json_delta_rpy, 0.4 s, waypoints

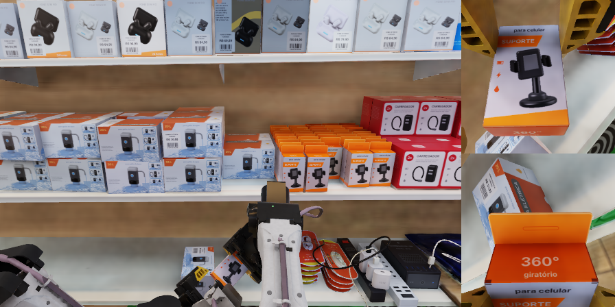R 260 -188 166, 60 36 -72, -34 -70 -63, 48. L 205 -138 128, 89 -46 2, -33 -67 -66, 86. Camera -321 -173 577, 96 1 -26, 1 -100 0

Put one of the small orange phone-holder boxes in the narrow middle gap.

{"right": {"position": {"x": -13.2, "y": -53.4, "z": 87.4}, "rotation": {"roll": -15.7, "pitch": -20.2, "yaw": 9.3}, "grip": 0.05}, "left": {"position": {"x": 17.9, "y": 108.9, "z": -5.1}, "rotation": {"roll": -7.9, "pitch": 8.8, "yaw": 7.3}, "grip": 0.92}}
